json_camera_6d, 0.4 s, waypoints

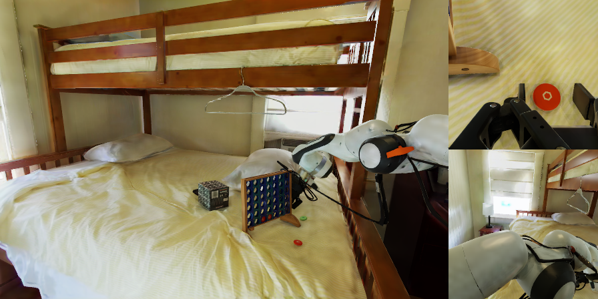R 282 291 1098, -60 80 7, -39 -37 84, 57. Camera 522, 2 -98 -21
{"arm": {"position": [0.282, 0.291, 1.098], "rotation": [-0.699, -0.475, -0.535, -0.394, -0.369, 0.842], "gripper": 0.057}}

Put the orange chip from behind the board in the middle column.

{"arm": {"position": [0.284, 0.294, 1.099], "rotation": [-0.705, -0.463, -0.537, -0.401, -0.364, 0.841], "gripper": 0.053}}
